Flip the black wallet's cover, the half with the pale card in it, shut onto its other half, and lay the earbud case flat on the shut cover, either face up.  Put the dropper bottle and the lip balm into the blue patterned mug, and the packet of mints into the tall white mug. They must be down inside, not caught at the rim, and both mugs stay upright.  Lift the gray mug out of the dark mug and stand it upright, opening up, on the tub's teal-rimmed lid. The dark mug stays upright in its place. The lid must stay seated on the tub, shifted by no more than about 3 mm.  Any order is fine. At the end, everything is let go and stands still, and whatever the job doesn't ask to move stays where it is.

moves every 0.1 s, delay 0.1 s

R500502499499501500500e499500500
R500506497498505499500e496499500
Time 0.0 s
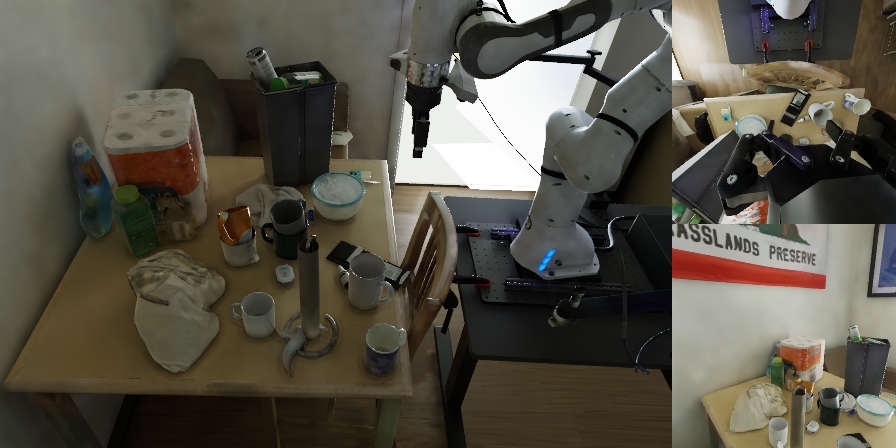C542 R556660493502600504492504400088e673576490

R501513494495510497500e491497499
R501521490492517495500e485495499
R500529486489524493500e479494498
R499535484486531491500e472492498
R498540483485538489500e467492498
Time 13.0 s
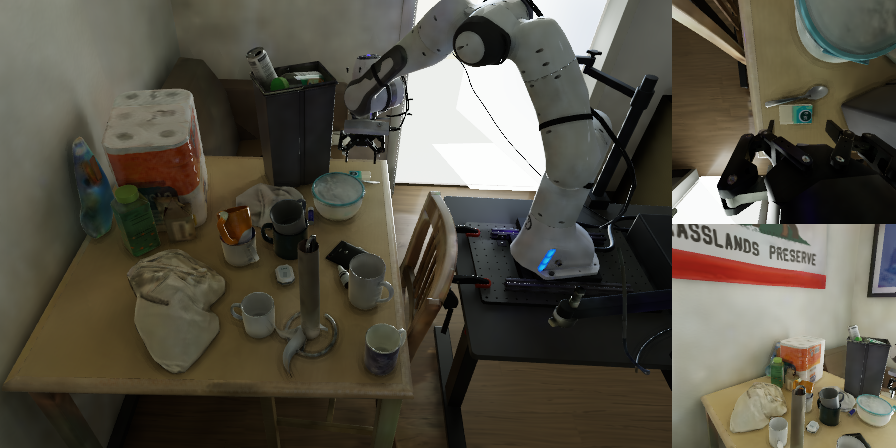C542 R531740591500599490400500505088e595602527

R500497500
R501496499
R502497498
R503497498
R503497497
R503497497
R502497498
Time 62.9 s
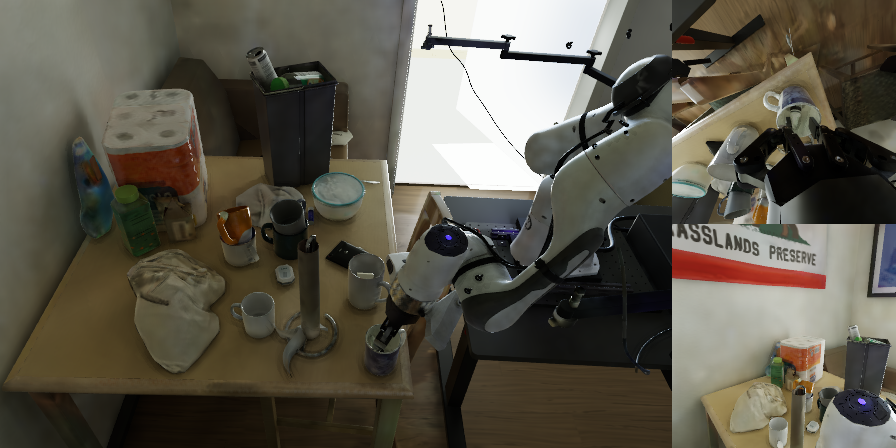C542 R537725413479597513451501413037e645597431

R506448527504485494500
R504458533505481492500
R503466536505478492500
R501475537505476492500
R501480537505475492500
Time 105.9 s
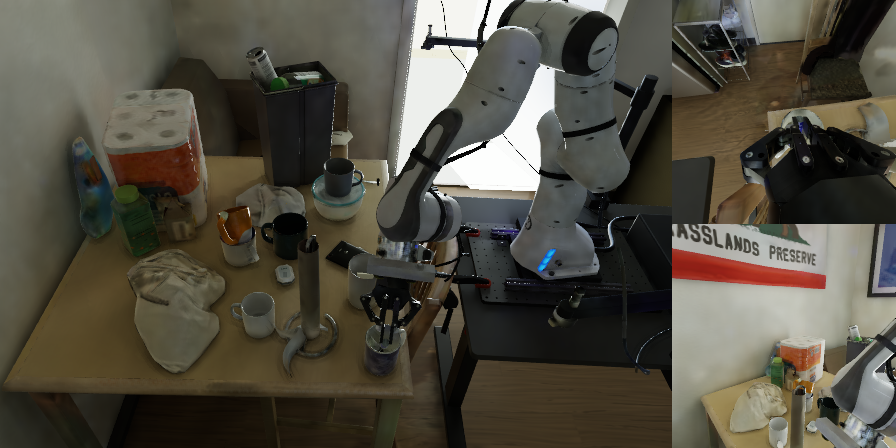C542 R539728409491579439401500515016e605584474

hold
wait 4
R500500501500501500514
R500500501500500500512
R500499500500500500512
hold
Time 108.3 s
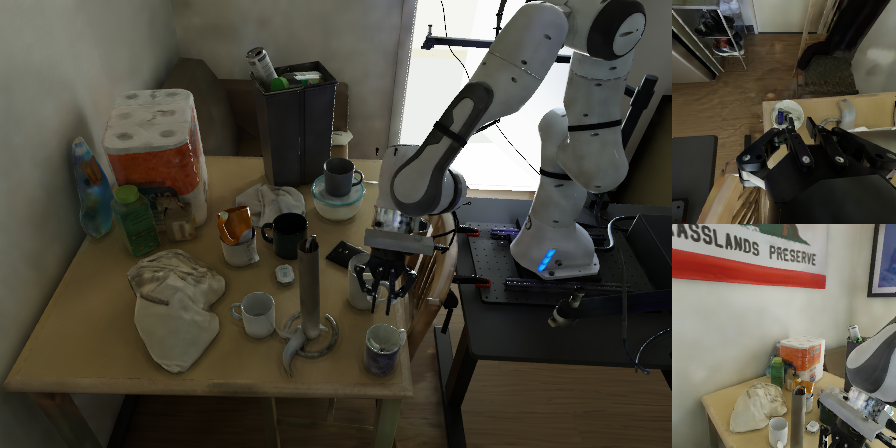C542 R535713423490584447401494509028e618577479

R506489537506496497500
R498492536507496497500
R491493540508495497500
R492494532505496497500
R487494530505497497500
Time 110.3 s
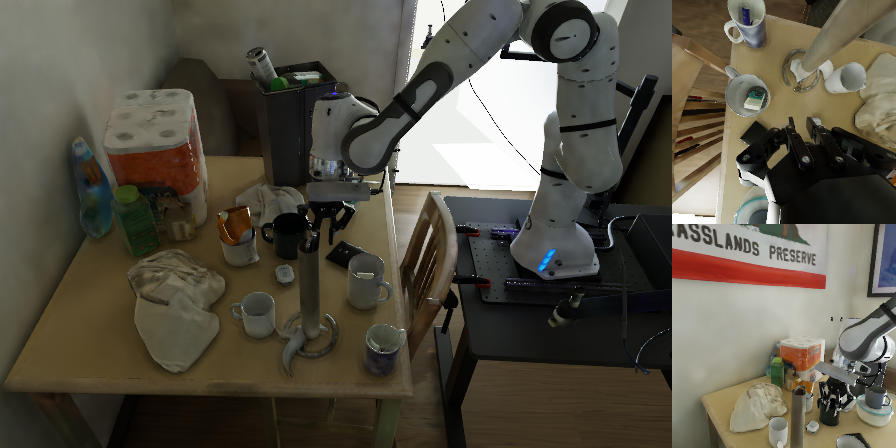C542 R502712469496597478402493484028e604584488

R472523517506497495500
R470527514506497496500
R467531512507497496500
R473527510506498496500
R473529508506498495500
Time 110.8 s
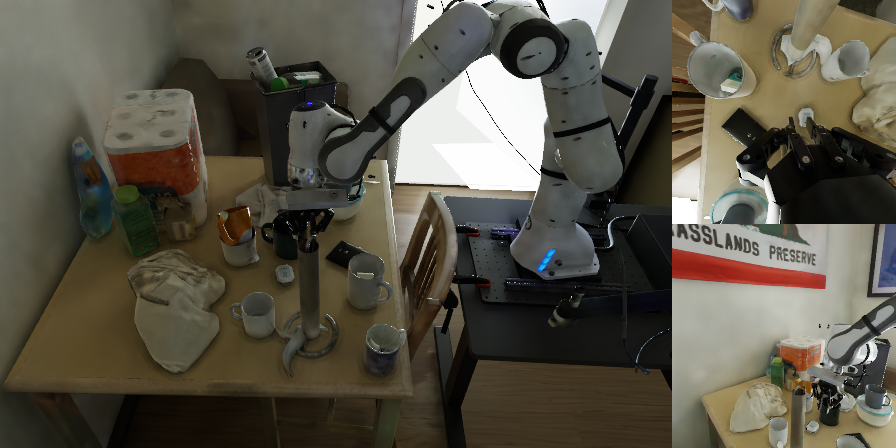C542 R490721474498599483402494479028e592592488

R475529507506498495500
R475528506506498496500
R478526505506498496500
R483521504506498496500
R489518504505499496500
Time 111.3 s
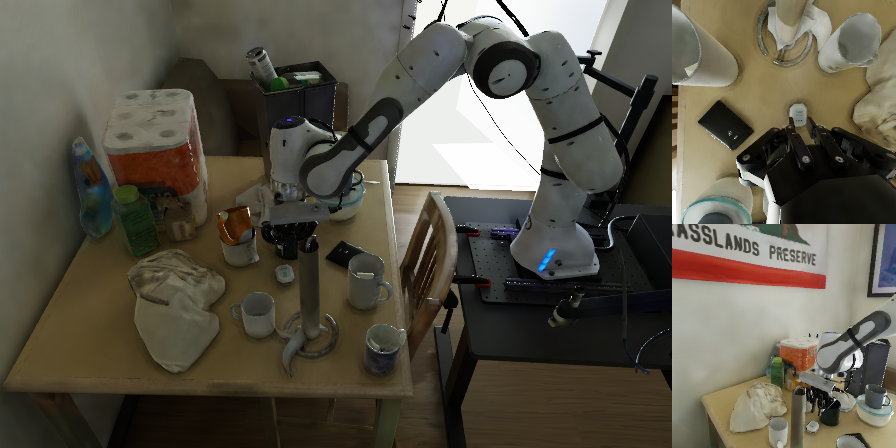C542 R481730475499599487403496476028e583601487

R493515504505499496500
R496513504505500496500
R498512504505500497500
R500511503504500497500
R500510503504500497500
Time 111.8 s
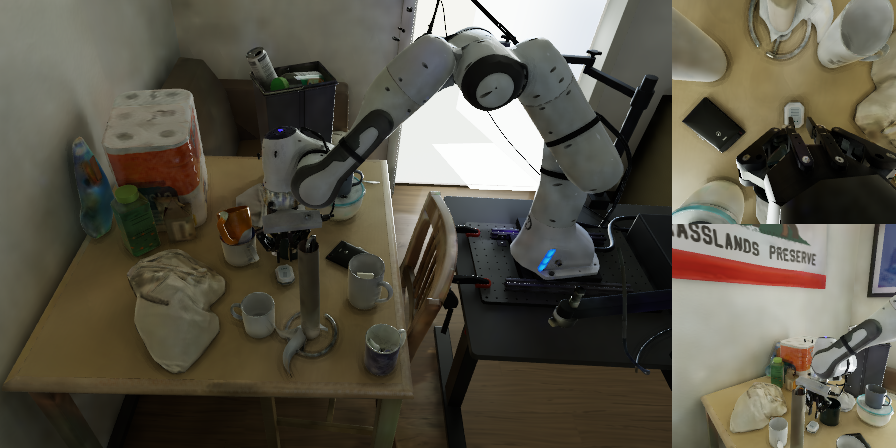C542 R479735475500599488403497476028e580606487

R500510504504500497500
R500508504504500497500
R500506504504500497500
R501504503504500498500
R502502503504500498500
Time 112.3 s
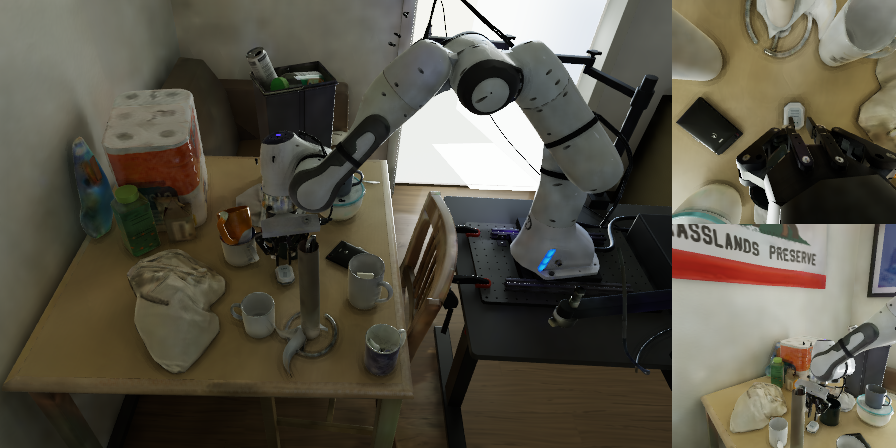C542 R478737475500599488403497476028e578608487

R503501503504500498500
R503501503504500498500
R503501503504500498500
R503501502504500498500
R502500501502500498500
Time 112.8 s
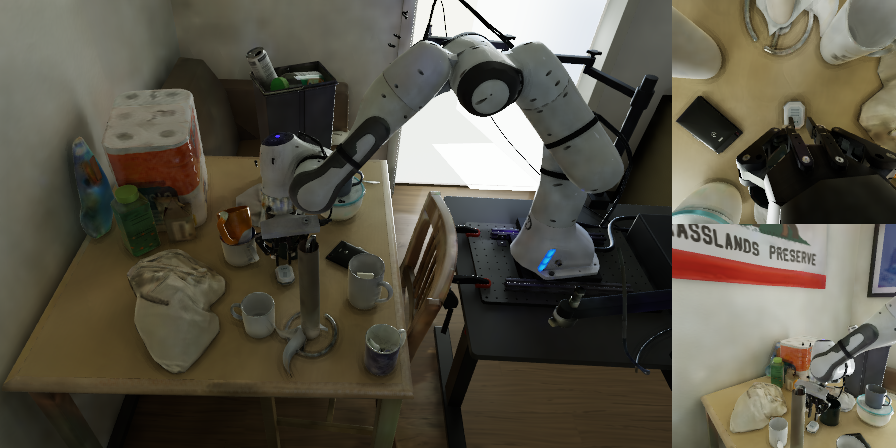C542 R478738476501600491403498475028e578609486

hold
hold
R500500502
hold
hold
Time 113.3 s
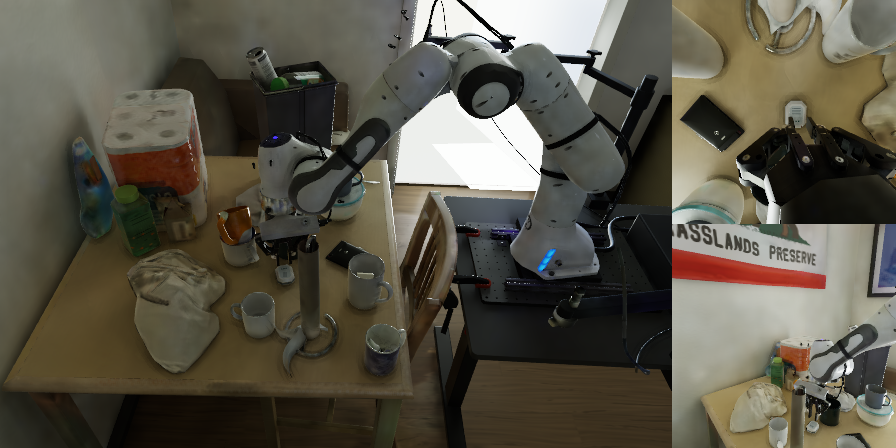C542 R478738476502600492403500476028e578609485

hold
hold
R500510500500499500540
R500518500500498500540
R499521500500498500540
R498522500500498501532
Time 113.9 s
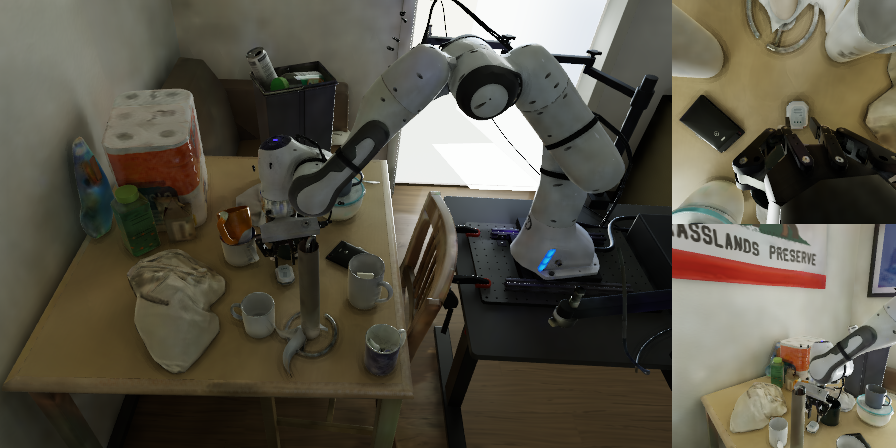C542 R480741477504600492403502475049e577610485

R496519499499498502523
R494514499499498502514
R494511499499498503500
R493510498499498503500
R494510498499498503500
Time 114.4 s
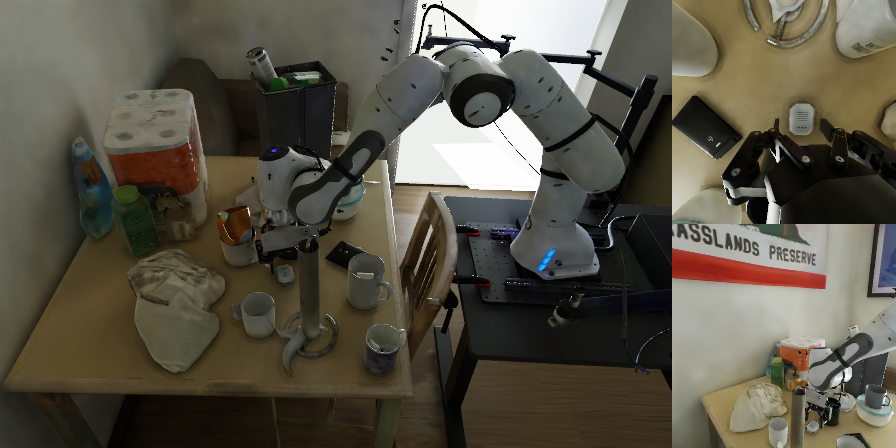C542 R480746477505600493403503475073e575614485

R494511498499498503500
R494511498499498503500
R494510498499498504500
R494507498499498504500
R494504498499498503500
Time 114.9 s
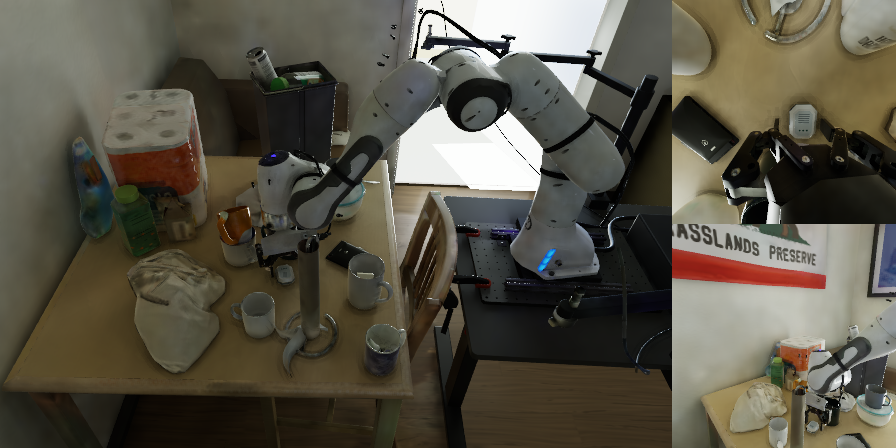C542 R480750477505600493403503475073e574616485

R495502497499498503500
R495501497499498503500
R495501497499498503500
R496501497499498503500
R497501498499499503500
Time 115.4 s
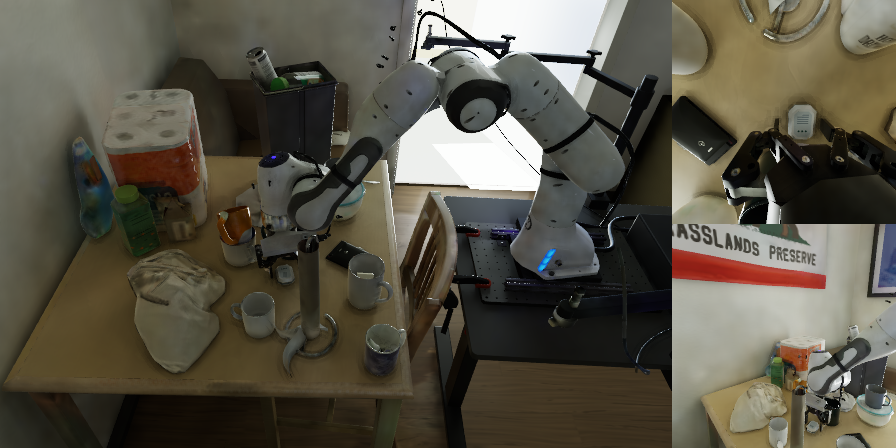C542 R479750476504600493403502474073e574616484

R498501499
hold
R502500500
R503500500
R503499500
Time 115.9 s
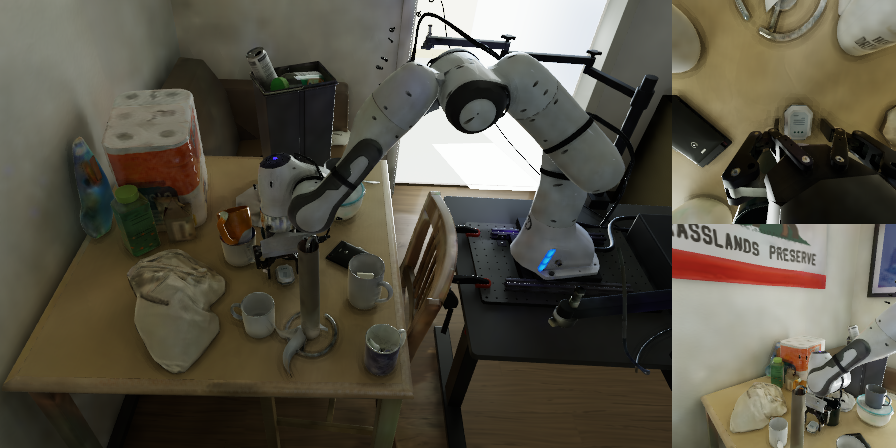C542 R478750476502600493404500474073e574617484

R503499500
R502498500
R502498500
R501497499
R501497499
R501497499
R501497500
R501498500
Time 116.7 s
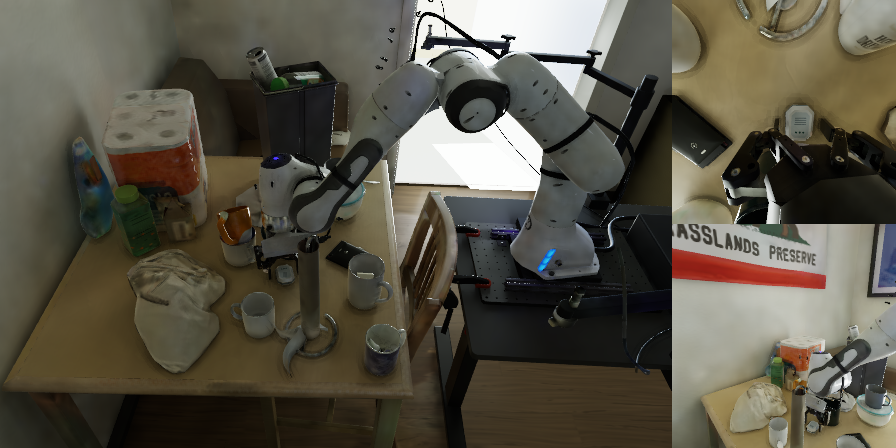C542 R478751476502600492403500474073e574617485

R501498500
R501499500
hold
hold
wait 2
R500500500500500499460
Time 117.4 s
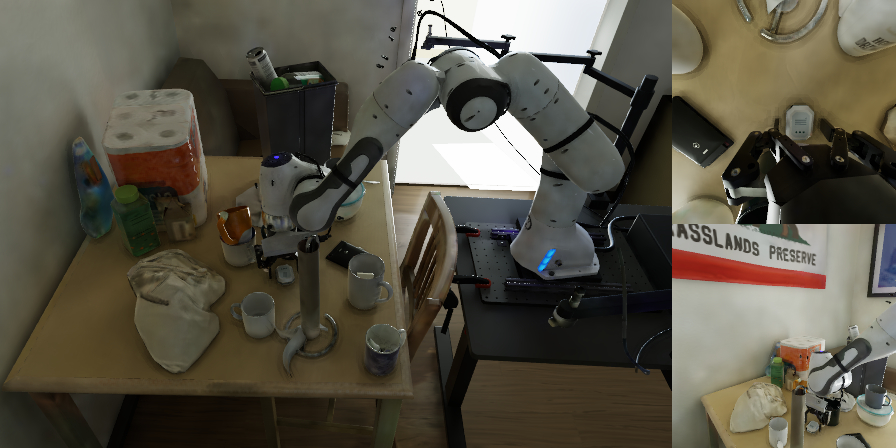C542 R478750476502600492403500474073e574616485

R500500500500500499460
R500500500500500499460
R500500500500500499460
R500500500500500499460
R500500500500500499460
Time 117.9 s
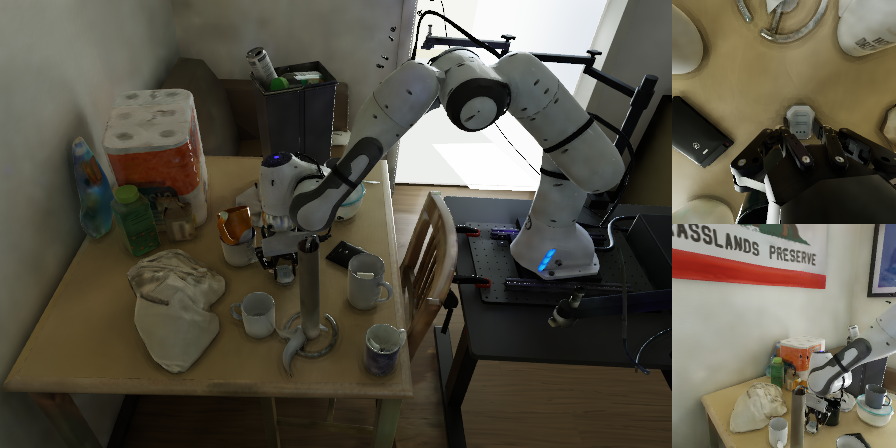C542 R478750476502600492403500474046e574616485

R500500500500500499460
R500501500500500499460
hold
hold
hold
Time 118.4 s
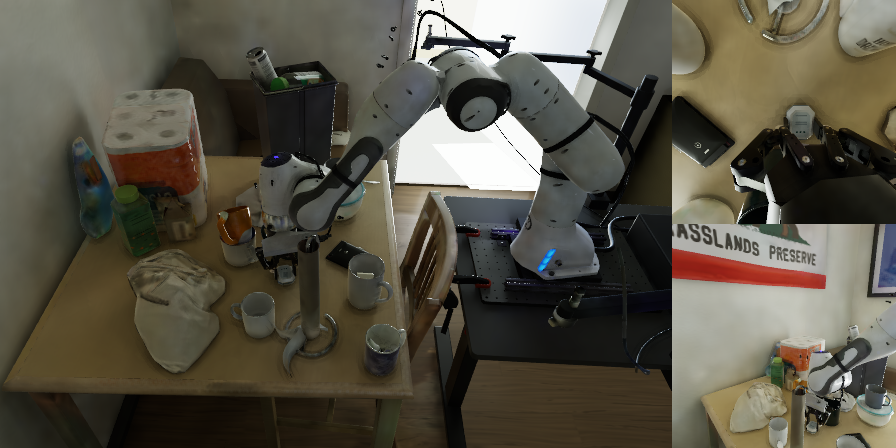C542 R479750476503600492403501474046e574616485

hold
R498488501
R498475501
R512463496
R527455491
R543463495
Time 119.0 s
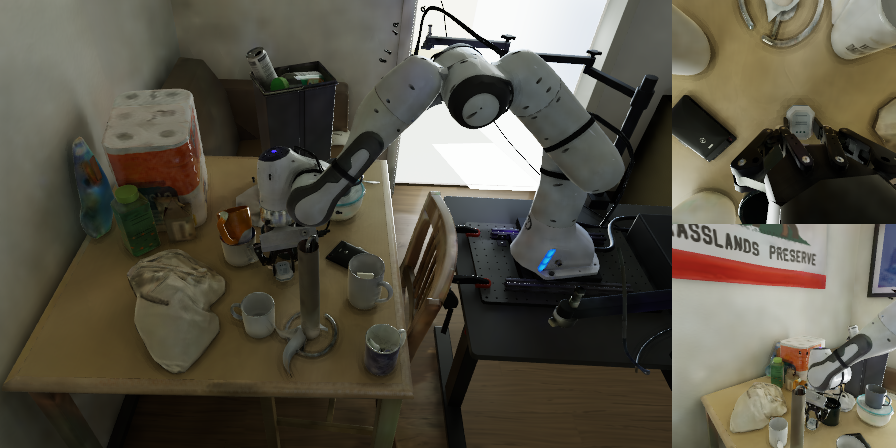C542 R478743476503600491403500474046e576612485

R556475498
R562485503
R550492504
R548494508
R547494512501500504490
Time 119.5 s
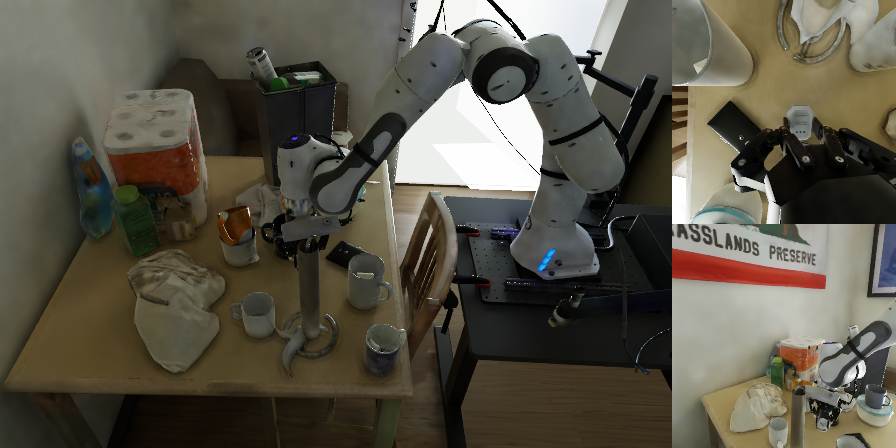C542 R495738476506599491403503474046e585600486

R550493516500500504490
R542492515500500504490
R541490519500500503490
R541490521501500504490
R544491524501500504490
